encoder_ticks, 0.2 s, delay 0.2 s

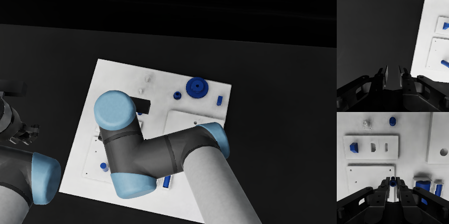R joints -160 -66 106 -130 -90 28, 490 76 70, 0 0 -100, -13 -99 0, 11. L joints -189 -89 118 -119 -90 -9, 470 311 165, 0 0 -100, 0 -100 0, 21. Camera 248 -43 1069, 32 2 -95, 8 -100 0
231,1294,3255,571,1023,2366,11,-105,1040,3386,693,1025,1946,21

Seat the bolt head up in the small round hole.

262,1307,3262,549,1022,2397,0,-105,1040,3386,693,1025,1946,21
